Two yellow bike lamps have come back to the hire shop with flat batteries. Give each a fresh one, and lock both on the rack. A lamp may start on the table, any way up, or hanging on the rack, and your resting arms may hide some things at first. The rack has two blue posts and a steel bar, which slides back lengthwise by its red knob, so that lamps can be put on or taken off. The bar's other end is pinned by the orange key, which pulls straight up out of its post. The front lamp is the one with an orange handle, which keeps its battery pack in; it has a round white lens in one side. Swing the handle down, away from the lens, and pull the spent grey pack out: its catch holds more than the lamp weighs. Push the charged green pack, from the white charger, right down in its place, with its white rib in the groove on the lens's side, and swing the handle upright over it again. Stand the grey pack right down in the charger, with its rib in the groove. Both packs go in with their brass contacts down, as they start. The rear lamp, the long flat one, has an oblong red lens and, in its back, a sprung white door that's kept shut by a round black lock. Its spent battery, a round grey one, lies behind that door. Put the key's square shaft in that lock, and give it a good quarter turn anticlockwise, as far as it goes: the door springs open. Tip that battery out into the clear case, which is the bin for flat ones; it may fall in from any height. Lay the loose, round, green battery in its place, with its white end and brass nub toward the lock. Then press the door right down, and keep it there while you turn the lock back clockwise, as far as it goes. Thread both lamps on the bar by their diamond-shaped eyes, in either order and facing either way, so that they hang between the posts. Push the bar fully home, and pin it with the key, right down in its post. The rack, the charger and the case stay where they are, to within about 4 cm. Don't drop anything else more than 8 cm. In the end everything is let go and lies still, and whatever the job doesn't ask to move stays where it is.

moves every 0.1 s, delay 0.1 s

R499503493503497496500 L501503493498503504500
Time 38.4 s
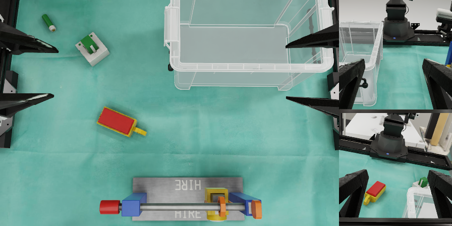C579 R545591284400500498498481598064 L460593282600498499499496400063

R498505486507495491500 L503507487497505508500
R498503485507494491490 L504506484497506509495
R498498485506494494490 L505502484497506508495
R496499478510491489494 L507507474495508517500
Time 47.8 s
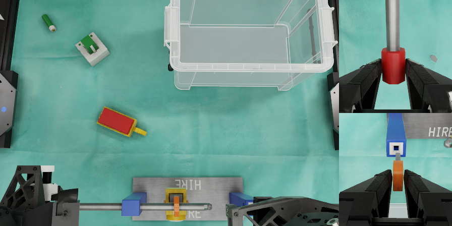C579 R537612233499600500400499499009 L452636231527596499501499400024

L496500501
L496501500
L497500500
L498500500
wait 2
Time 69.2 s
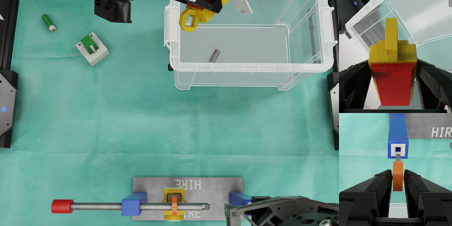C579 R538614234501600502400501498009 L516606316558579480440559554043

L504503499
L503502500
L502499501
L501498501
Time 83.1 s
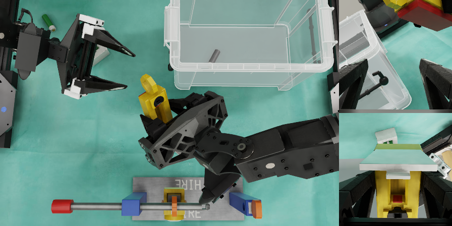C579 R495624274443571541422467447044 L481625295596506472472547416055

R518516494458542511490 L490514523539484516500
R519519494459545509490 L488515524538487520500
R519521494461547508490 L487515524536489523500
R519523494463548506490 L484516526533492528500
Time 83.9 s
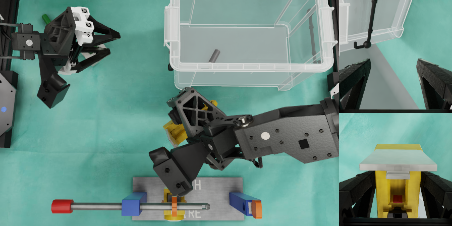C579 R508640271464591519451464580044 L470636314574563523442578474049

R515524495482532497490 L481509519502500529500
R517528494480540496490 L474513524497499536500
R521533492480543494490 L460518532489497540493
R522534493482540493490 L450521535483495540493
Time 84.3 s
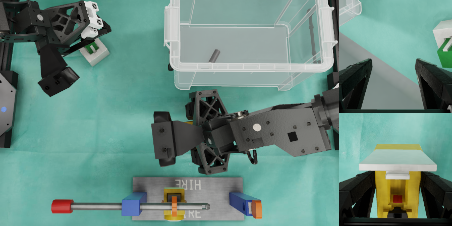C579 R514649269474596510494488599044 L461641321544586526415550482046

R519535494488528493490 L442521534479489531494
R514536495493518495490 L438521532479485523500
R509530497497509497490 L437519528483480514500
R504522498498504499490 L437518525487477510500
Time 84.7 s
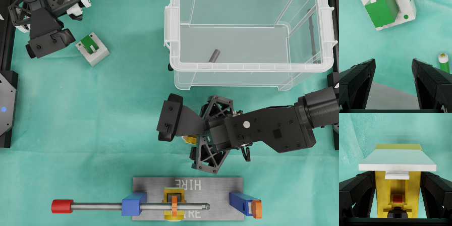C579 R519660268484599504525500597044 L440648332509599508407511464039

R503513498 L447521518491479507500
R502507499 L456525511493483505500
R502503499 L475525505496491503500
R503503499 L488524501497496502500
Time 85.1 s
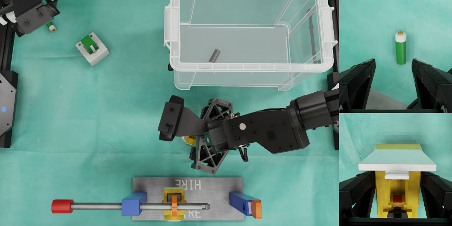C579 R520664267484599504527501596044 L423655339501600500418501443039

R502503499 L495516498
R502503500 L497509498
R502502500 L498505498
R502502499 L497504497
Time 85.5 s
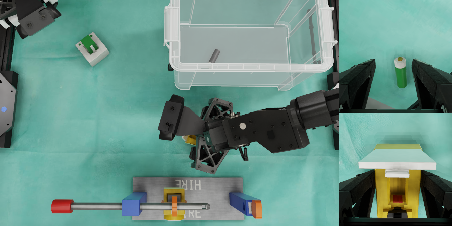C579 R520664267484599504528501596044 L422659339501600499419500442039

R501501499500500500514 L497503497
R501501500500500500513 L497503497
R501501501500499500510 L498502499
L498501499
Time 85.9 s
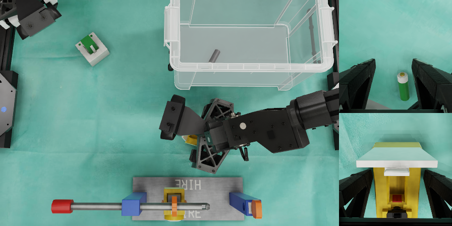C579 R520665267484599503528501596055 L421660339500600498419499442039

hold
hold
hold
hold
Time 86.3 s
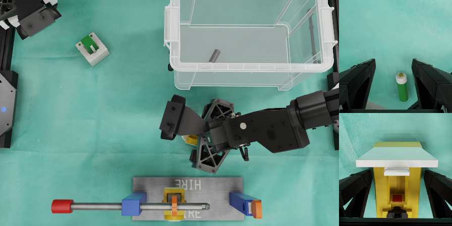C579 R520665267484599503528501596055 L421660339500600498419499442039

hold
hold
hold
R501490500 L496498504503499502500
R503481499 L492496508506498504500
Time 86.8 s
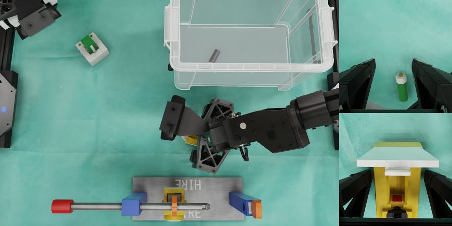C579 R520665267485599503527501596055 L421660339499600498419498442039

R504462496500497502500 L485490516511495508500
R504448494500494505500 L480485523516493511500
R507437485501482506492 L481493523515495510500
R510432478503472506492 L486502519512498508500
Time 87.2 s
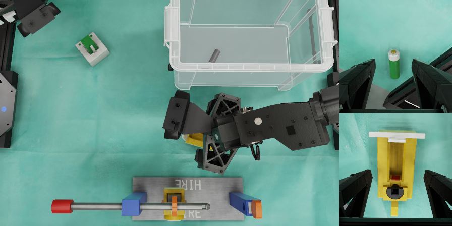C579 R522652267482598503522501598054 L414658344489599509425498434039

R514433468505460504489 L492509512507500504500
R513433464506453503494 L497512506503501502500
R515439460508446500491 L499508503
R517444457509443497493 L501504502
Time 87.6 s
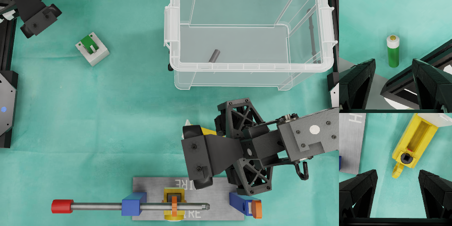C579 R528628257479598499462493592041 L411660348483597517425499434039

R518453457509442495490
R518459457508442493493
R516470462506448492494
R514480465506453491500
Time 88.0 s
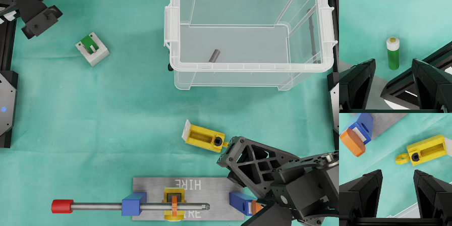C579 R533616245487599498414490549031 L411661348483597517425498434039

R511492472505463490500
R510500475505469490500
R506507483503482492500
R503512489501490495500
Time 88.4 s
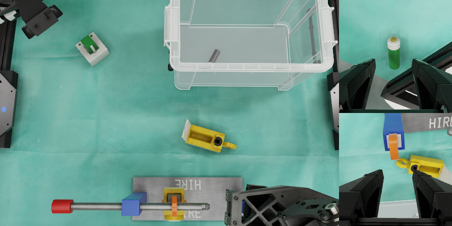C579 R538614235500600502400500503029 L411661349483597517425499433039

R500509494500496498500
R499505496
R501504497
R501503497
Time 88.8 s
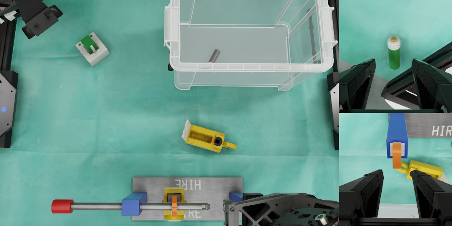C579 R537615234500600502400500500029 L411661349483597517425499433039

R501503497
R501502497
R501501497
hold
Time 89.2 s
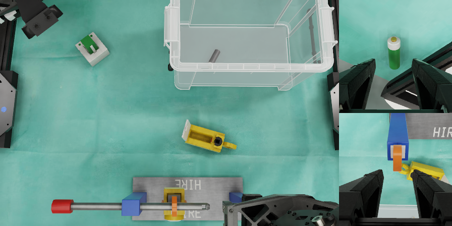C579 R537616234501600502400501500029 L411661349483597517425499433039

hold
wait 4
R500509500 L499509502
R499519500 L498517503
R500526501 L497522504
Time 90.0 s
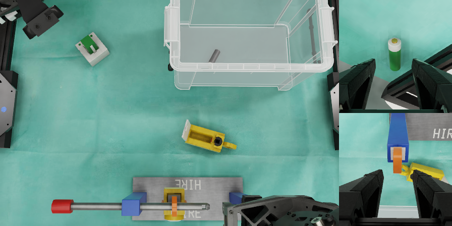C579 R537618233501600502400501499029 L412663349483597517425499434039

R501527501 L495521504500501500500
R502518502 L495514502
R502510501 L495507501
R502504502 L496502500
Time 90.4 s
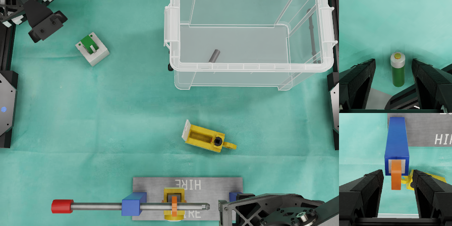C579 R537624233501600502400501499029 L411668350484597518424499435039

R501503501 L496501500
R502504501 L496501500
R502503501 L496501499
R501502501501500500471 L496500499500499500467
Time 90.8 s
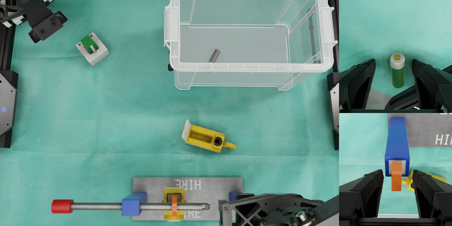C579 R537625234501600502400501499029 L411669350484597518424499435039

R501501501501500500471 L498500499500500500467
R500501500500500500484 L500500501500500499480
R500501501500500500492 L500499501500500500494
R500501501500500500492 L500499501500500500494
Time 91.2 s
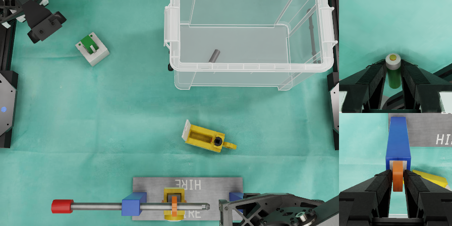C579 R537625234501600502400501499009 L410669350484597517424499434013

R500500500500500500492 L500499501500500500494
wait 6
L502499501
R500489500499500501492 L503490501
R498478499499500503492 L503481501
R499470499 L523472496504503497490
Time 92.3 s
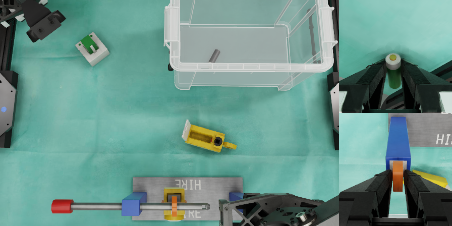C579 R538624234501600502400501499009 L410666350483597517425499434013

R498462499498500503492 L542469491506506494490
R498465499 L558465483507507491490
R498471498 L562464478507506489490
R498479499 L562462473506504488490
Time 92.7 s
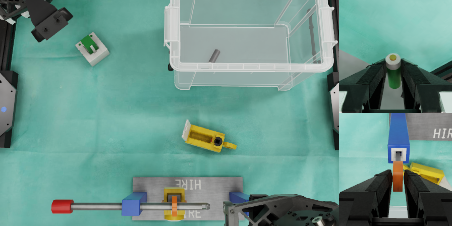C579 R538617234501600502400501499009 L423656347491597524422508438013

R498484498 L561463471504503488490
R497488498 L562463469502502488490
R498489498 L561462468501500487490
R498490498 L561463465499498487490
